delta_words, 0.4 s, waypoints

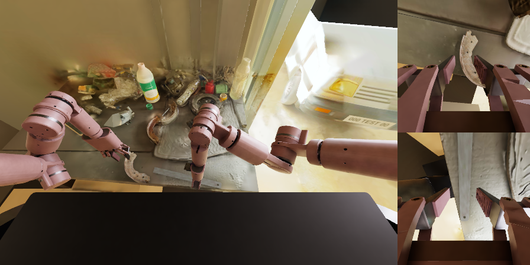R 1 600 183, -1 100 0, 23 0 97, 50. L -342 562 264, 2 100 0, 99 -2 16, 37. Base. Head 0 54. Camera 645, 0 81 58, 100 0 0

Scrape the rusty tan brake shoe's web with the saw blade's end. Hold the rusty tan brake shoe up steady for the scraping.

R left 1 down 4 away 2 tipaway 0 close 1 L left 3 down 5 tipaway 0 close 1 B500500500
